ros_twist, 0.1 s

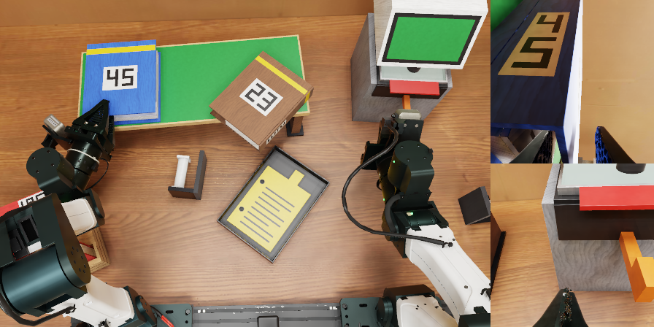R 356 -248 162, 91 -8 -40, -8 -100 0, 0. L 411 311 172, 95 -31 -8, 7 -3 100, 28. Camera 16 22 931, 34 1 -94, -3 -100 -2

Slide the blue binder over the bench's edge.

right_twist: {linear: {x: 0.000, y: 0.000, z: 0.000}, angular: {x: 0.00, y: 0.00, z: 0.00}}
right_gripper: {position: 0.000}
left_twist: {linear: {x: 0.014, y: 0.003, z: 0.020}, angular: {x: 0.00, y: -0.04, z: 0.01}}
left_gripper: {position: 0.000}
